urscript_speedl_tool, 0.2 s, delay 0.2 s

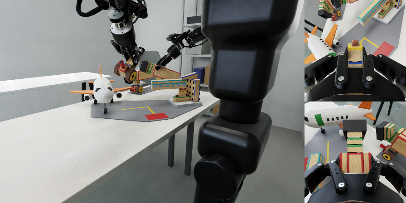R 21 105 1010, -75 65 -14, -15 4 99, 64. L -81 45 686, 10 70 71, 83 33 -44, 31. Camera 296, 0 29 96, 100 0 0

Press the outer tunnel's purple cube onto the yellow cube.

speedl(in_tool([0.080, -0.036, -0.021, 0.04, 0.22, -0.04]), a=5) # right
rq_move(187) # right
speedl(in_tool([0.005, -0.007, -0.018, -0.01, 0.05, -0.09]), a=5) # left
rq_move(255) # left
